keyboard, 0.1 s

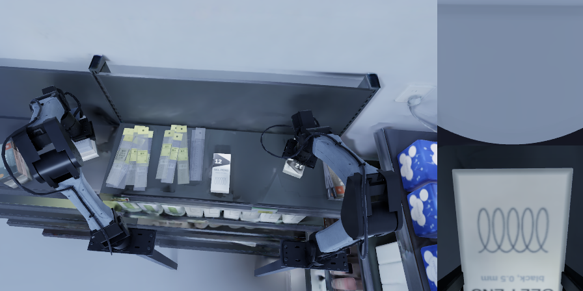R 292 863 409, 10 97 22, 92 -1 -38, 63. L -483 876 480, -2 100 5, 93 0 37, 63. Camera 930, 1 88 47, 100 -1 0

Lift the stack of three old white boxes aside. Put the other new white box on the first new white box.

R> a11 r1 s2 x23 L> a6 r3 s2 x23
